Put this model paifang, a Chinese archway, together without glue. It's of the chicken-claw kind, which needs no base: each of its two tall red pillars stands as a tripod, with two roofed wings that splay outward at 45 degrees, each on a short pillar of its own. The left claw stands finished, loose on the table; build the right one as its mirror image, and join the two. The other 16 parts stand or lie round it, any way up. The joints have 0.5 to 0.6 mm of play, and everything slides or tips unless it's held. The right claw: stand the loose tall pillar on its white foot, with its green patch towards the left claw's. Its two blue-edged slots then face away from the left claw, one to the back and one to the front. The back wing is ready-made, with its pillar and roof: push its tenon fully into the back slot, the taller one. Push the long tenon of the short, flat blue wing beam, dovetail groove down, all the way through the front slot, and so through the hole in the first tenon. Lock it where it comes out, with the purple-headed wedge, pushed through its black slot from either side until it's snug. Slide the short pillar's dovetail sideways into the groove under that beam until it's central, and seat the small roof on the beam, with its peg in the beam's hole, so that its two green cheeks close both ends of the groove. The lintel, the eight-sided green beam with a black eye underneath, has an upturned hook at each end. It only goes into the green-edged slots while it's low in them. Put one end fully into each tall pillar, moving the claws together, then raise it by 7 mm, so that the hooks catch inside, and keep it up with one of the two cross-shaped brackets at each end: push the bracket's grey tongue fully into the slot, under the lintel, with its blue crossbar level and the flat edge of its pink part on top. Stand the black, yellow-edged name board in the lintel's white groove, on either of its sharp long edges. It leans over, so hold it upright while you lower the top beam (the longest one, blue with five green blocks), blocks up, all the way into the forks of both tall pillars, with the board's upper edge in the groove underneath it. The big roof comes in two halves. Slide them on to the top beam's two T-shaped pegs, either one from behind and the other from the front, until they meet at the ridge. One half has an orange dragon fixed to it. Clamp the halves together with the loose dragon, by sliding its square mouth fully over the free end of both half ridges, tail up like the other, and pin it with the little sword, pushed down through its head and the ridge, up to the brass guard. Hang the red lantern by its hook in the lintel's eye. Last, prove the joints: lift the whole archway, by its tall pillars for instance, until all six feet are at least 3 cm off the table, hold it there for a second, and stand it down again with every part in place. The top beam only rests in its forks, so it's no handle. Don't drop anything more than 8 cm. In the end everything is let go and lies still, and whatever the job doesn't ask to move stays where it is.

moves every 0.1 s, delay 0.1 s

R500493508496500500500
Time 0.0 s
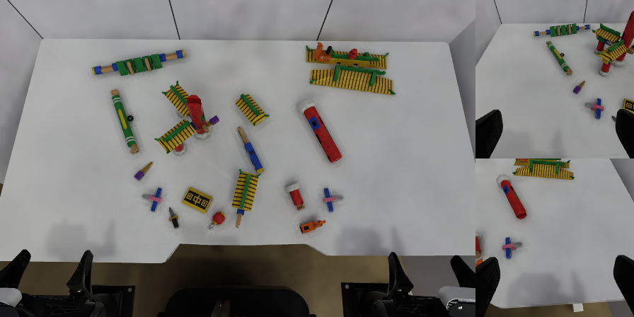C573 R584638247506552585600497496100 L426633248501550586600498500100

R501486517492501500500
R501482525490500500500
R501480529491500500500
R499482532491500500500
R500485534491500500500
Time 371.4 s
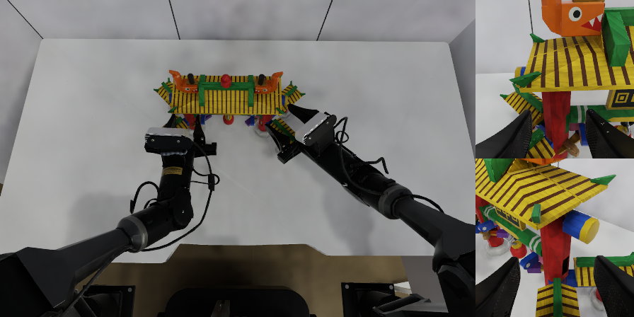C573 R524654321435526571574500568064 L473651319503528596600500497046

L499497502
L500498501
hold
hold
hold
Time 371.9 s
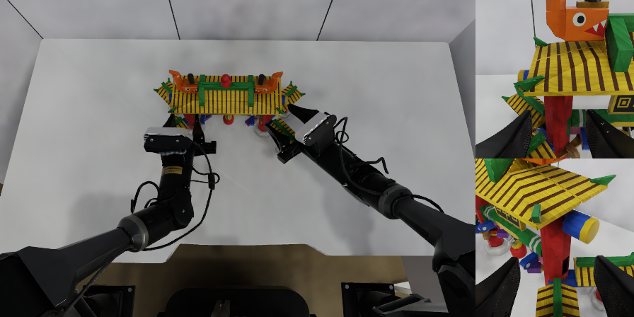C573 R524654321435526571574500568064 L473650320502526596600499498046

hold
R495501504 L501501505
R491502507 L501503510
R486505512 L501504517
R484508516 L501506522
R487509514 L502506518
R491509511 L504506513
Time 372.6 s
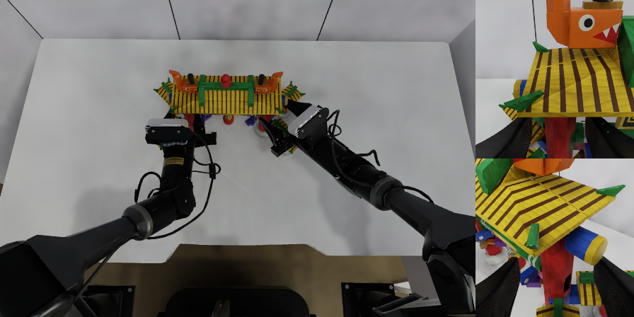C573 R520653326434525571573500568064 L472651326500525597600499500046

R495508506 L504505507
R497507503 L504505503
R499506501 L503504501
R499505500 L503503500
R499505500499501499460 L503503500499502500460
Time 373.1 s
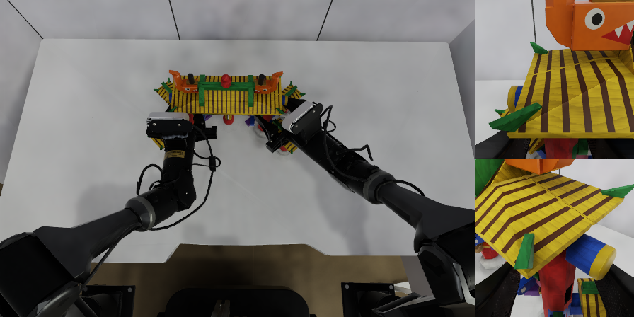C573 R518654328434525571573500568064 L473652329501525597600499500046

R499505500499501499460 L503503499499502500460
R500505500499501499460 L502503499499502500469
R500503500499500499470 L500503499499501500471
R500502500500500499471 L500503499499500500470
R500502500500500499471 L500503499499500500470
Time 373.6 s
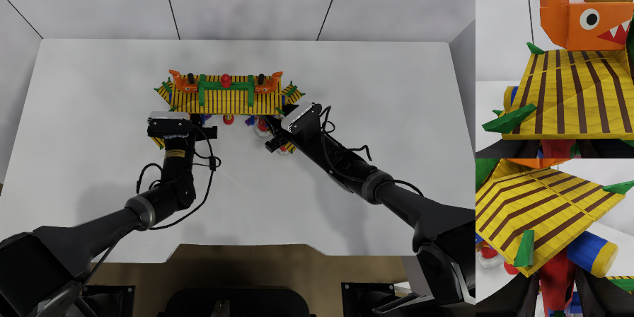C573 R518655328435526572574500567030 L473652329502525597600499498030

R500502500 L500502499
R500502500 L500502499
R500502500 L500502499
L500502499
L500502499
L500502499
L500502499
L500502499
L500502499
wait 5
R500500500 L500500499
R500498500 L500498499
R500495500 L501495499
R500491499 L501491499
R500487499 L501486500
R501483499 L501482500
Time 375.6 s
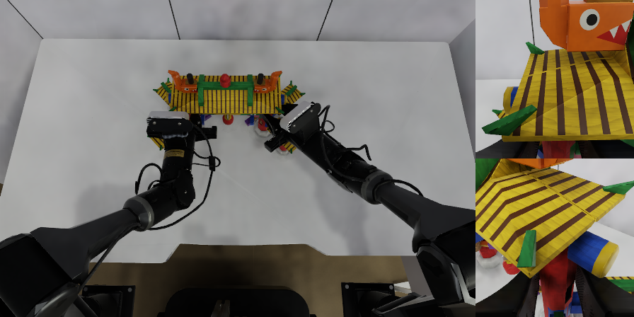C573 R518655328435527571574499567030 L473652328502527596600499498030

R502477500 L502476501
R501472500 L502471502
R501467501502500503490 L503467503504500500490
R501464502504500503490 L503463503505501500490
R501462502505500503490 L503461504507501500490
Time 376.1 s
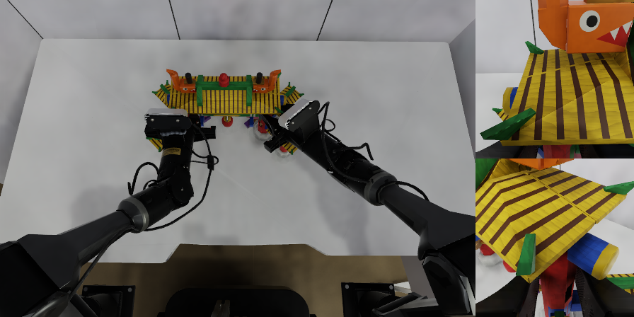C573 R517654327436533569574502567030 L472651327502533594600499499030

R501461503506500503490 L503458504508501501490
R501462503507500504490 L503459505509500501490
R501463504507500505490 L503459506510501502490
R501465504507500505490 L503459506511501502490
R500465504507500505490 L502460506511501502490
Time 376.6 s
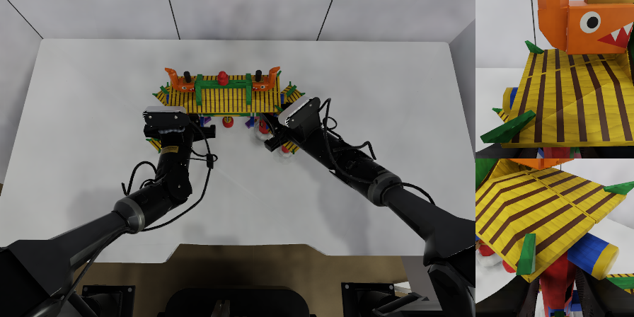C573 R518652326436535569574501568030 L472650327502536593600497499030

R500465504508500505490 L502460506511501502490
R501466504508500505490 L503460506512501503490
R501466504508500505490 L503460506512501503490
R500470503507500505490 L502465506511500502490
R499478502505500504490 L501474504508500502490
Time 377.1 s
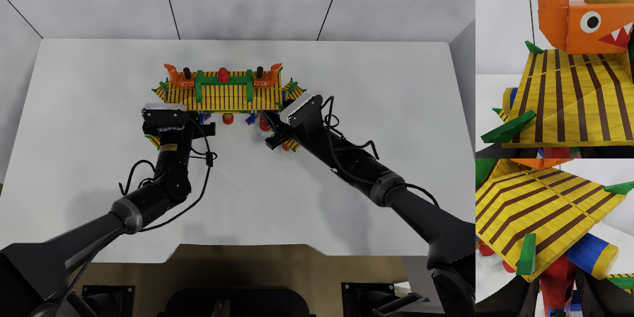C573 R518647327436531570574500567030 L473644328502531595600498498030

R499487501503500503490 L501485502505500501490
R498495500 L501494501
R499499499 L501498501
hold
hold
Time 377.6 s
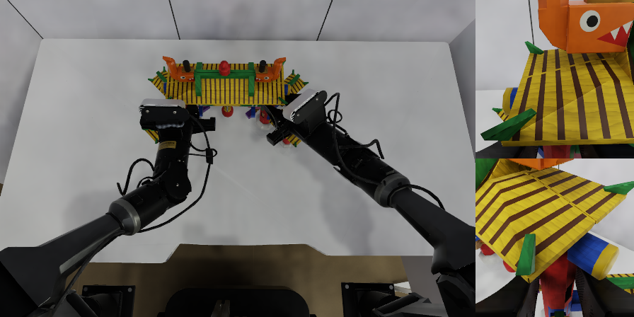C573 R518644328436528571574499567030 L473641328502527596600500498030

hold
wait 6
R499502500 L500503500
R499503500 L500504500
R500506500 L500507500
R500509500 L500511500
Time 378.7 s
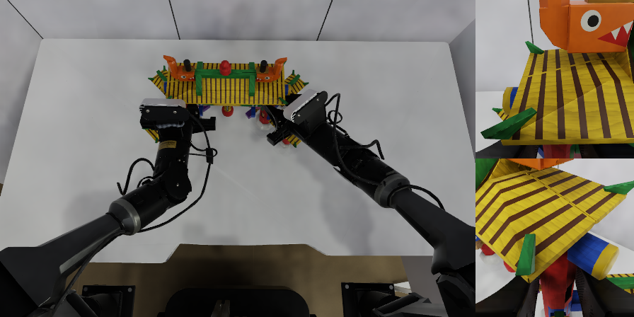C573 R518644328436527572574499567030 L473640329502527596600500498030

R499513501 L499515499
R499517501 L498519499
R498520501 L497522498
R499521501 L497523499
R498519501 L497521499
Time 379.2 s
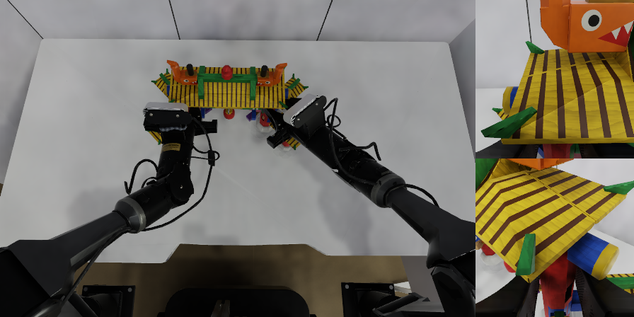C573 R519649328436527572575500567030 L474646329503526596600499497030

R498517501 L497520499
R498515500 L497517498
R498513500 L497515498
R498510500 L496512498
R498509500 L496511498
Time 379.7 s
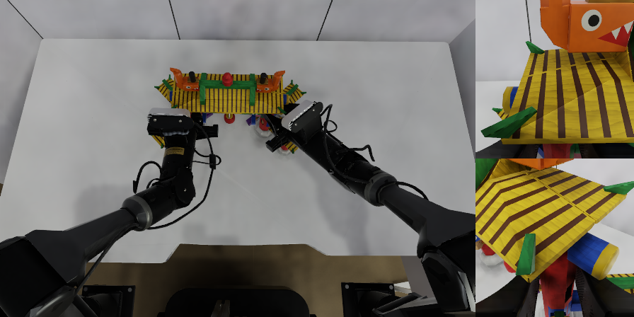C573 R519654328436528572575500566030 L474651329503527596600499497030

R498507500 L496509498
R498506500 L496508498
R498506500 L496508498
R498506500 L496508498
R498506500 L496508498
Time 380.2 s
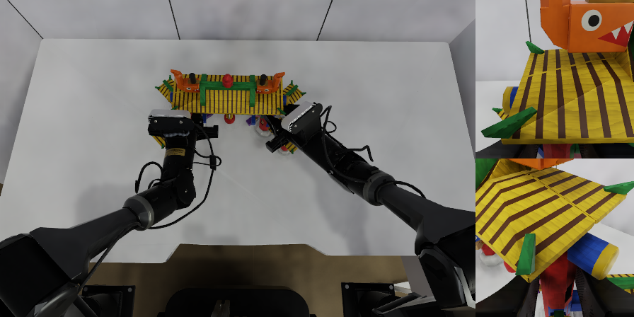C573 R519655328436527572575499566030 L474651329503526596600499497030

R498506500 L496508498
R498505500 L496508498
R499505499 L497507498
R499505499 L497507498
R499504500 L498507499
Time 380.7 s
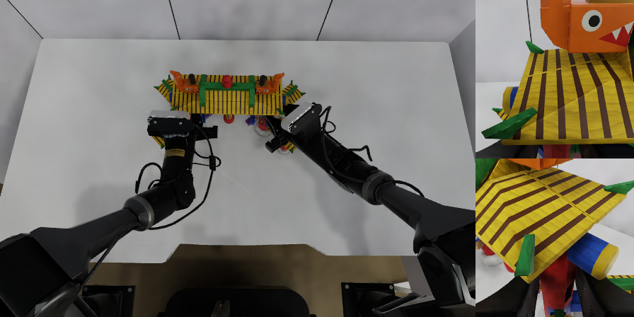C573 R518655328436526572574499567030 L474651329503525597600500497030

R500504500 L498507499
R500504499 L498506499
R500504499 L498506499
R500504500 L499506499
R500503500 L499505499
R500503499 L499505499
R500503500 L499505499
R500503500 L499505499
R500503499 L499504499
R500503499 L499504499
R500503499 L499504499
R500502500 L499504499
R500502500 L499504499
R500502499 L499504499
R500502500 L500503499
R500502500 L500503499
L500503499
R500501499500500500517 L500502500500500500517
R500500499500500500517 L500500500500500500517
R500501499500500500513 L500500500500500500514
R502498501 L501495502
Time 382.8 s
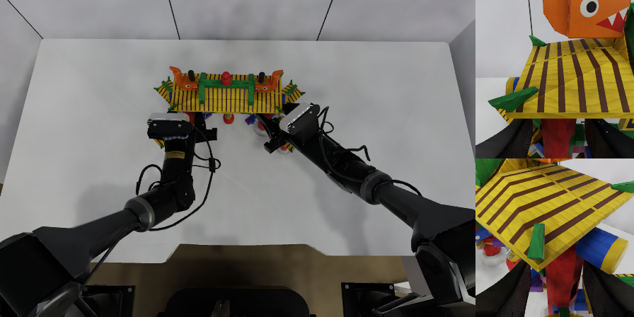C573 R517656327435526571574500568045 L473653328502527596600498498046

R511495492 L501490491
R520491484 L501487479
R524489475 L499482472503500502500
R527486473 L497476471504499502500
R531483472502505494500 L487476469502503500500
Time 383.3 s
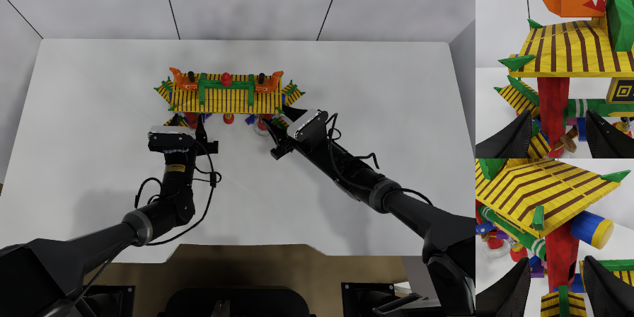C573 R523654322436527571574501567045 L474654318504529595600498497046

R536481473501511488500 L478477467499508498500
R547480470498517484507 L468477462497511494506
R557481468495521482507 L465477459495514492506
R561481464492522484507 L460475459496513492506
R563482463489521487500 L458474459497512493500
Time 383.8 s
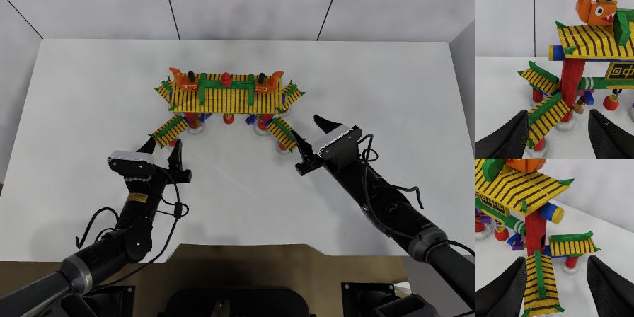C573 R542644310459539583586487549054 L460647300519536591598486485053

R562483461486520492505 L457474462499508497500
R561484460485520495500 L457474464500504501500
R562481461483521499500 L457474470498500507505
R562479461483521502500 L457473474497498511505
R554481463483519504500 L459473480491496515500
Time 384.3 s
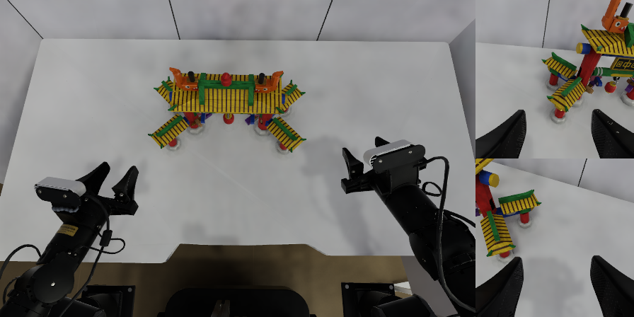C573 R567636296486558580597491523058 L442640286523541588597480484059

R544484466484516505500 L458471484487494517500
R532488473488512505500 L461473491483494517500
R524491479491508504500 L465475496481495516500
R513494487495504502500 L475480504483498512500
R506496492 L481484509486500510500
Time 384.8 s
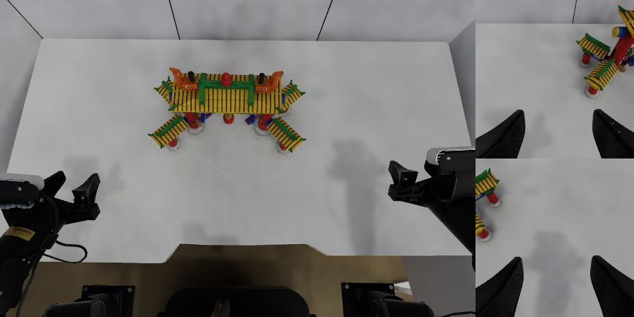C573 R581631287495571570600501506058 L428632281508565575600494494059

R502498495 L488488508493501507500
R502498497 L492489506498501505500
R502498497 L494489504502501504500
R502498497 L495488504503501504500
R501498497 L495488504503501504500
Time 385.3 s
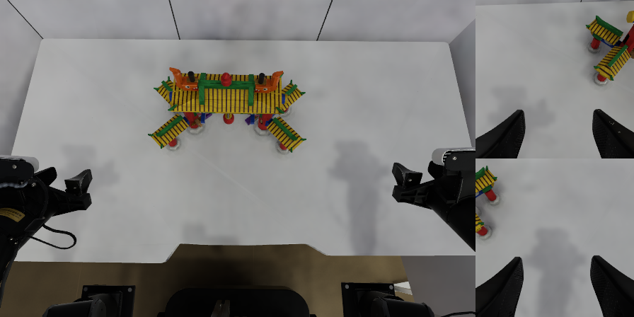C573 R581630286495571570600501506058 L427632283507572569600496494059

R500499498 L495488504503501504500
L496491503503501503500
L497495502502501502500
L499497501
L500497501
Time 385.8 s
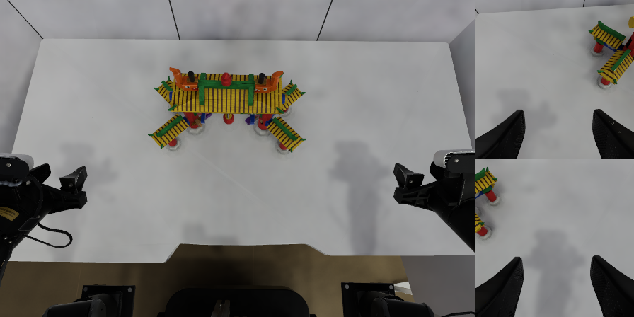C573 R581630286495571571600501506058 L425629283505571571600500493059

hold
hold
hold
hold
hold
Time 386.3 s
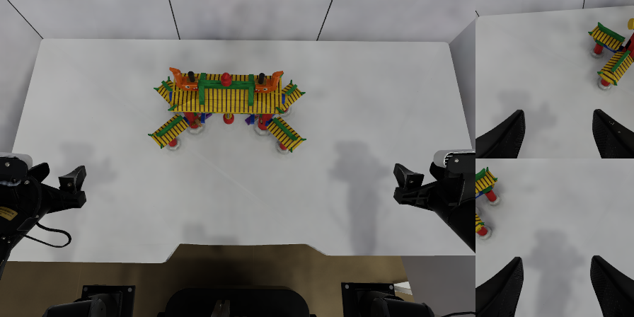C573 R581630286495571571600501506058 L425629284505570571600500493059

hold
hold
hold
hold
hold
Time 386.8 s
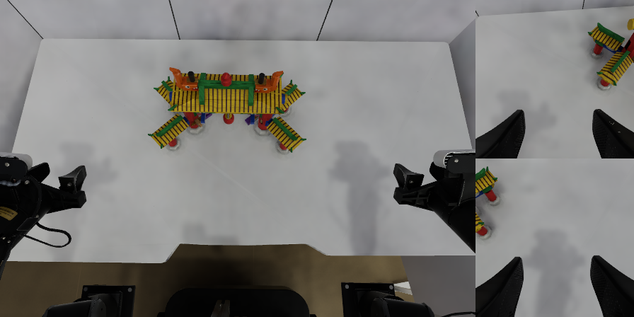C573 R581630286495571570600501506058 L425629284505570571600499493059

hold
hold
hold
hold
hold
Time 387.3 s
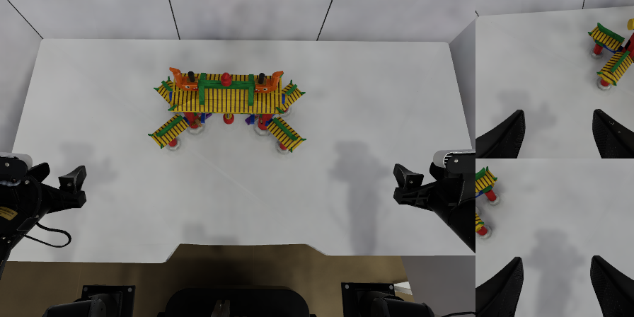C573 R581630286495571570600501506058 L425629284505570571600499493059

hold
hold
hold
hold
hold
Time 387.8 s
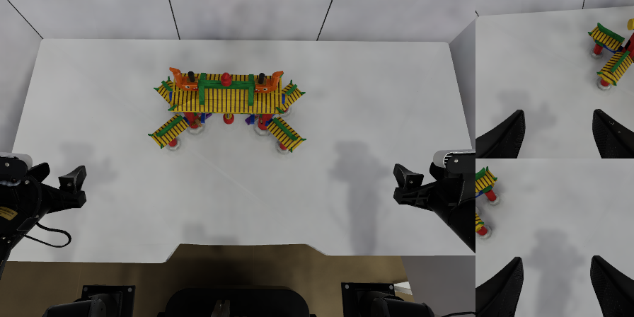C573 R581630286495571570600501506058 L425629284505570571600499493059

done
